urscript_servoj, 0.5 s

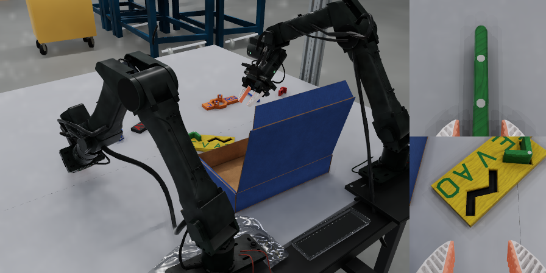R joints 8 125 99 -61 -46 -84, 411 -114 119, -5 72 -69, 100 6 -2, 35. L joints 18 125 68 15 6 5, 522 406 25, 74 10 -67, 12 -99 -1, 28. Camera -404 589 625, 71 -48 -51, -56 -83 0
servoj([0.1460, 2.1764, 1.7340, -1.0660, -0.8080, -1.4727]) # right
rq_move(155) # right
servoj([0.3067, 2.1902, 1.1916, 0.2580, 0.0993, 0.0810]) # left
rq_move(177) # left

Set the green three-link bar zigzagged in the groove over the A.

servoj([0.1270, 2.1519, 1.7409, -1.0844, -0.8340, -1.4731]) # right
rq_move(157) # right
servoj([0.3097, 2.1892, 1.1929, 0.2551, 0.1084, 0.0876]) # left
rq_move(255) # left
